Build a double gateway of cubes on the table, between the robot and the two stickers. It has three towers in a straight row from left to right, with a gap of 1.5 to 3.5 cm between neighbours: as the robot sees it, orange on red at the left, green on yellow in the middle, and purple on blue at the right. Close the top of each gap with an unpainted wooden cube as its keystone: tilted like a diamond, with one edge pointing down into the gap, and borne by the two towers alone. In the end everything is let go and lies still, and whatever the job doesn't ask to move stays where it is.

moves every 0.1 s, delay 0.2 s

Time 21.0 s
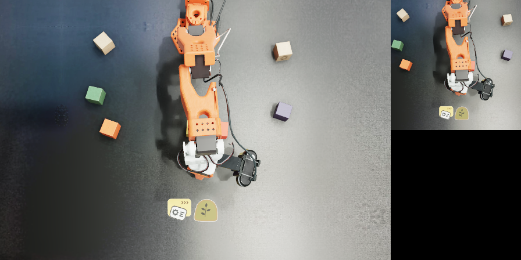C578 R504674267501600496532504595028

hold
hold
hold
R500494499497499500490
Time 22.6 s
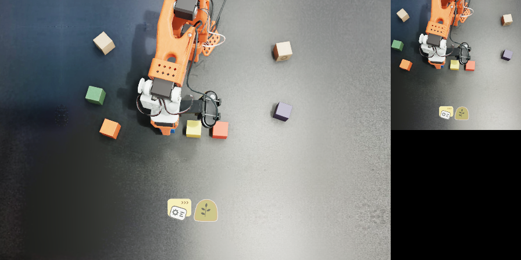C578 R487667288499600496510505599028

R501510502
R500504500
R501502500
hold
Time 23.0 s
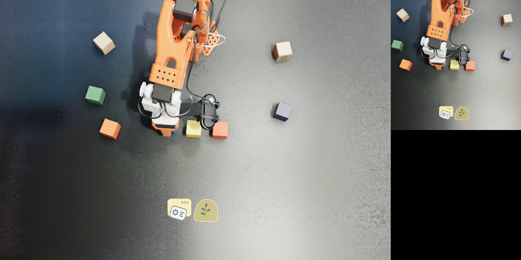C578 R487673288499600496510504599028

hold
R501503500501497500490
R502504500501496500490
R502503500500497500514
R501502501500498500514
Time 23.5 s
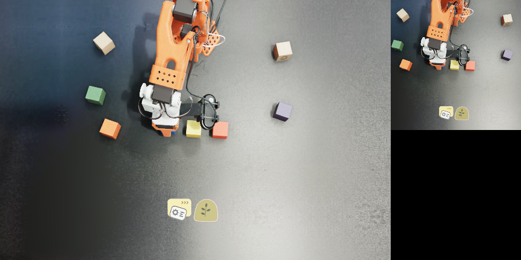C578 R487673288499600496509504600028

R501501500500498500511
hold
hold
hold
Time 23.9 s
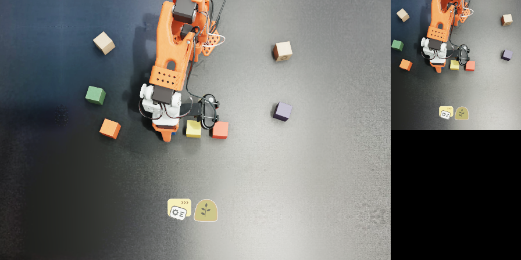C578 R487674288500600497508503600040

hold
R501497502
R501494505501500500500
R499484503500501500500
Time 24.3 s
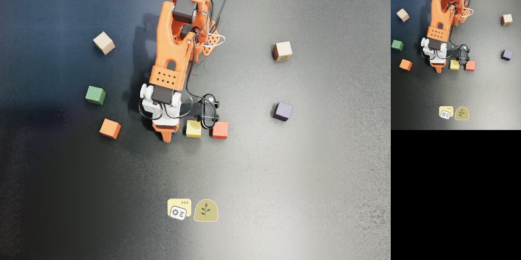C578 R487674288499600497507503600040

R498476501499502500500
R490474496498504501500
R483476495499506500500
R465485494498510501507
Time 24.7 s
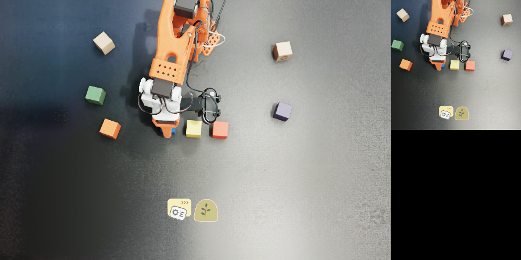C578 R487669290500600498507502600040

R452493493497513501507
R446498498498515502505
R446500502498514502500
R460500505499511501500
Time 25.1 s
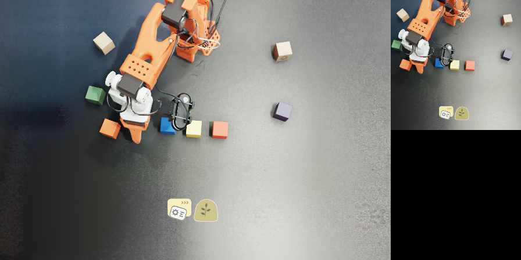C578 R472663287497600494521506597046

R473499505499508501500
R488499503499503501500
R495500503
hold
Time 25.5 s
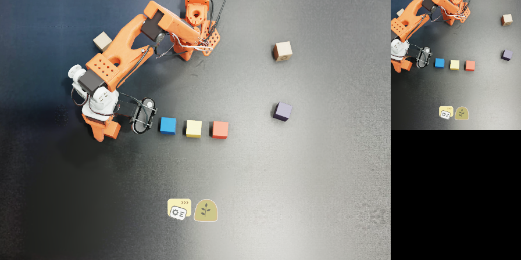C578 R458663288495600493533508594047

hold
R498503500
R497507499
R499516499503501498500
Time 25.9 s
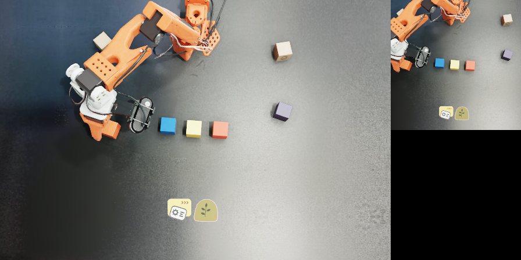C578 R457663288494600493534509594047

R501524502506501495500
R501523502505501495500
R500520501503501497500
R500513501
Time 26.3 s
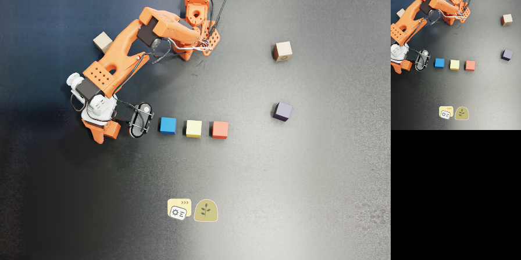C578 R457668288497600496534505594047

R500508502
R500502498500500500488
R501498494501498499488
R501499495501498499475
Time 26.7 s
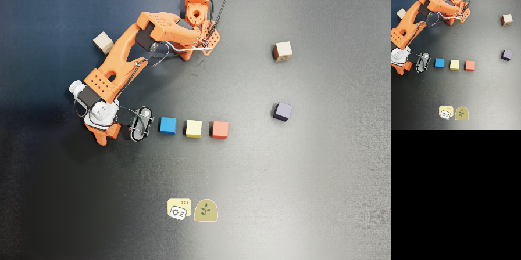C578 R457674288500600499534501594045

R500498496500499500481
R500499499500500500488
R501499499500500500491
R501499499500500500491
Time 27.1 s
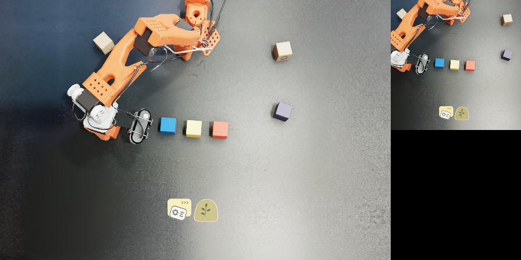C578 R457674287501600500533500594028

R501499499500500500491
hold
hold
hold
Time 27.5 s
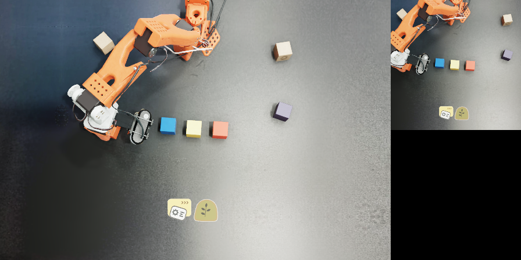C578 R457674287501600500533500595028

R500493499499501501490
R501487498497502503490
R516485493498500502490
R529484489499497500490
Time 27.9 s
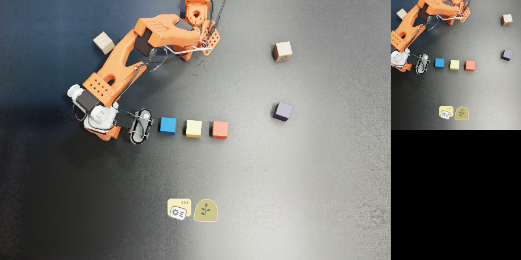C578 R457673286500600499533500595028

R546488485500494500490
R555490483498494500490
R562492489500492500490
R562492496501492499490
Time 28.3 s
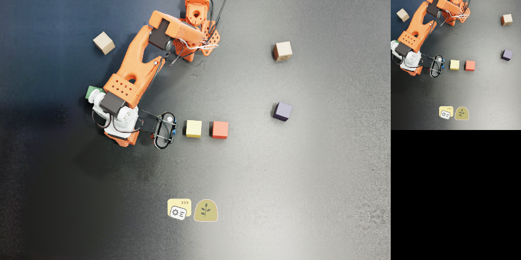C578 R471667281499600497528503596028

R561492506502492499490
R559492513503492500490
R551496516502493500490
R545499514499493500490
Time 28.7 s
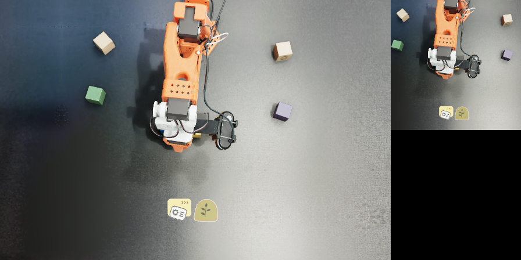C578 R497663280500600498517502599028

R529505512499496500490
R517510508499497500490
R506511504
R502508502501500500490
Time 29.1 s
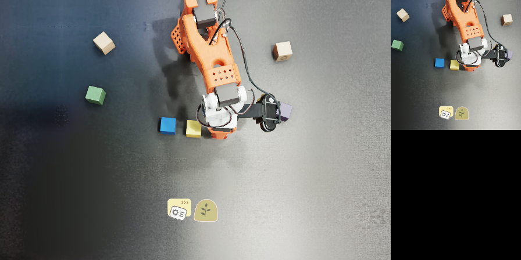C578 R513663285500600499508501600028

R500504501
R500503500
hold
hold
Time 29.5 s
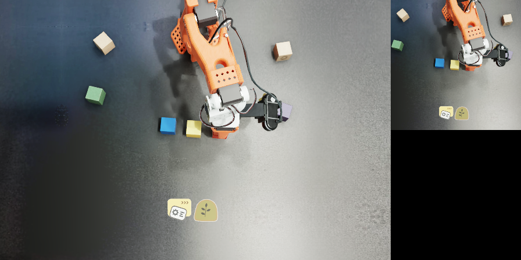C578 R514666286500600499507501600028

hold
R498504500501502500490
R497506501501503500490
R497504501501502500514
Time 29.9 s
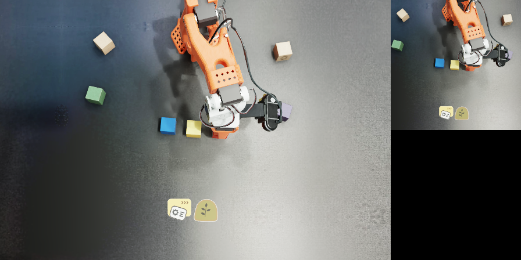C578 R514666286500600499507501600028

R498501500501501500513
R499498503501501500510
R500494505
R500484503496500499500
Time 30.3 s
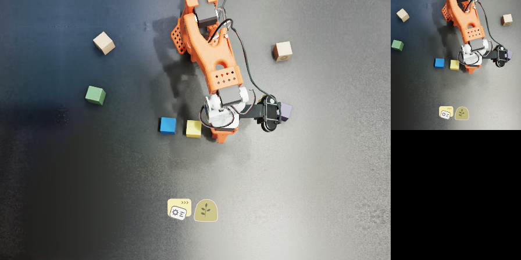C578 R513667286500600500508500600039

R500475500492500498500
R489474496492508498500
R479476493493516498500
R461489492497529499508
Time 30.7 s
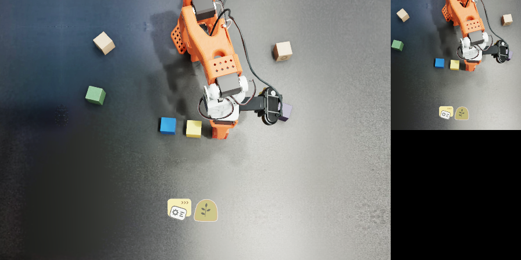C578 R513661287502600495510505599040

R449500493501538499508
R441505497502543499505
R438506501501544499500
R438506510501544499500
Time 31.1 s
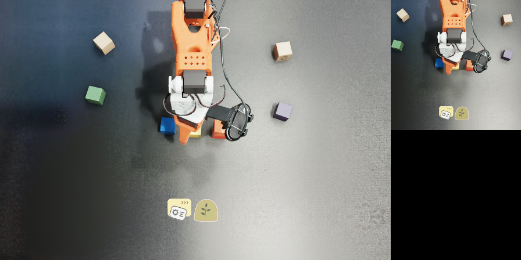C578 R496657284500600491551508586047

R439507518502544498500
R443507528502545498500
R447507536503545497500
R455507540503542497500
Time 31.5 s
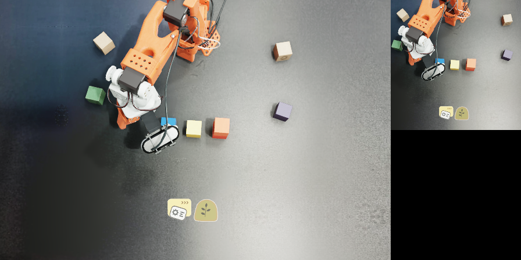C578 R472660290498600495592504539047

R460507541503539497500
R473504532502528498500
R484502523501519498500
R493501511501509499500
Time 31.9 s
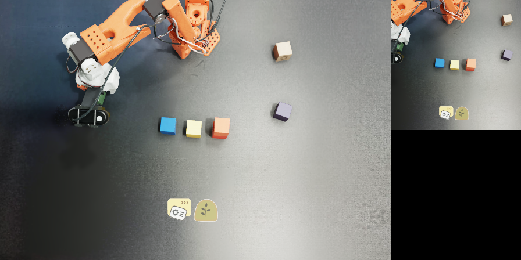C578 R454663305500600499599500483047

R497501505500504499500
hold
hold
R498502494499498501500
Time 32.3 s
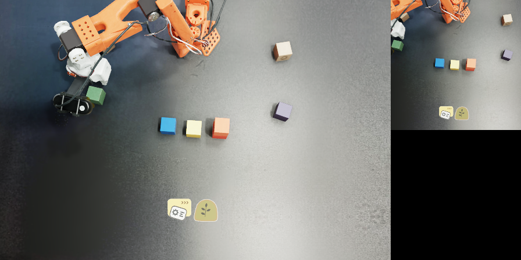C578 R451663309501600500596499472047

R495504488498496503500
R496513486499495501500
R499520487500495499500
R501523492501497499500
R501523497
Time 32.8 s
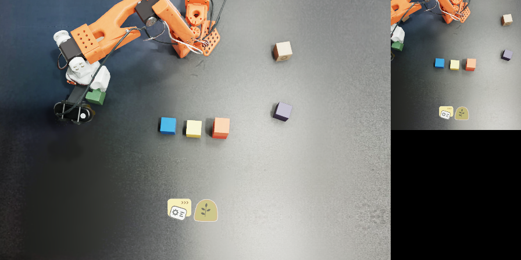C578 R450667305500600499597500476047

R502517500
R502510500
R498503501500501499487
R495500504501503499487
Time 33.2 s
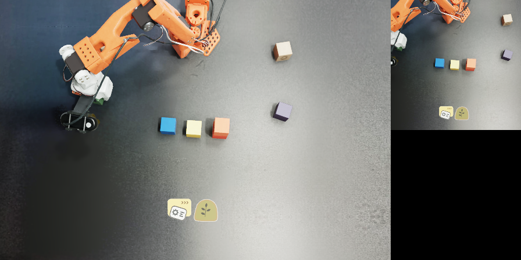C578 R450673304499600499598500478047

R495499503500503499475
R496499502500502500482
R499500501500501500489
R500500501500501499492
